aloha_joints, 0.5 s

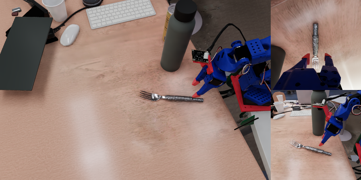R joints -8 -32 55 42 84, 185 32 82, 43 9 -90, -1 100 9, 31. Camera 350 320 605, 3 -45 -89, -100 -7 0
[-0.141, -0.558, 0.951, 0.739, 1.473, 0.27]

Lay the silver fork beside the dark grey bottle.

[-0.141, -0.621, 0.989, 0.761, 1.466, 0.27]
